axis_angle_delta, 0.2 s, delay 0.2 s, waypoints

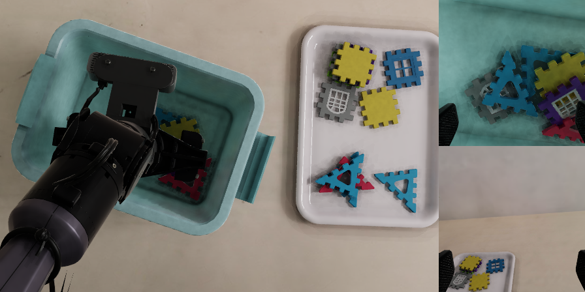R 188 -281 225, 99 11 -12, 9 -99 -12, 100. L 298 156 47, 10 -4 -99, -13 -99 3, 97. Camera 264 103 729, 5 -6 -100, 3 -100 7

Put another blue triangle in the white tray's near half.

right position: 0.0 0.0 0.0; rotation: -0.75 -0.65 -0.15 0.1
left position: 0.0 0.2 -0.2; rotation: 0.48 0.23 0.84 1.3; gripper: 9.8
